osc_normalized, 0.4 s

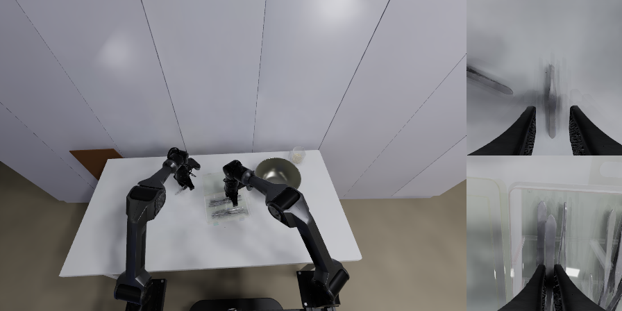R 368 0 37, -2 7 -100, -98 -20 0, 6. L 444 231 34, -4 16 -99, -76 -64 -7, 25. Camera -85 -7 913, 62 -1 -78, -4 -100 -1

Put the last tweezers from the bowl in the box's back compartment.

[-0.007, -0.005, -0.054, 0.000, 0.000, 0.000, 1.00, -0.004, 0.006, -0.045, -0.001, 0.004, 0.002, 0.49]
